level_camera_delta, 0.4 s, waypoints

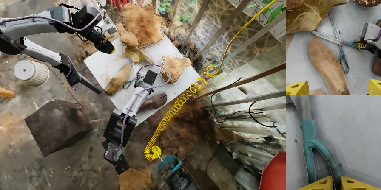R 2 898 219, -6 96 27, 98 0 22, 7. L -164 676 377, 59 80 -12, 48 -46 -75, 57. Camera 912, 0 98 19, 100 0 0

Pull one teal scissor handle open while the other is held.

R500499500500500500496 L500500500500500500501
